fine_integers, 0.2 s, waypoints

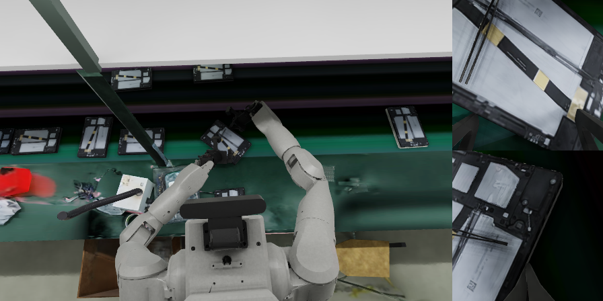R 709 -66 19, -4 63 -78, 92 -29 -27, 0. L 552 -14 28, 49 -40 -78, -23 -91 33, 89. Camera 54 -10 1296, 38 -1 -93, -7 -100 -2
70856,-6639,1927,-20943,-13978,-4522,0,55194,-1411,2824,26344,-1883,7629,8855

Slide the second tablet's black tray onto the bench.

70037,-5936,2223,-20206,-14503,-3870,0,54596,-1254,2951,26431,-1918,7916,8812
